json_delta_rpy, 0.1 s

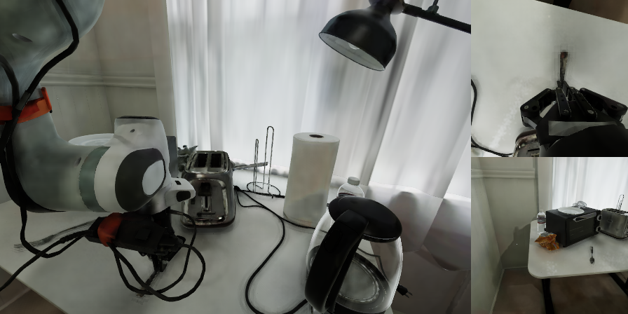R 418 -1 17, 0 0 -100, -14 99 0, 7. Camera 152 -275 416, 89 31 -34, 34 -94 2

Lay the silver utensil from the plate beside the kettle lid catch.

{"arm": {"position": {"x": 0.9, "y": 0.4, "z": -0.8}, "rotation": {"roll": 0.2, "pitch": -0.1, "yaw": 0.0}, "grip": 0.03}}
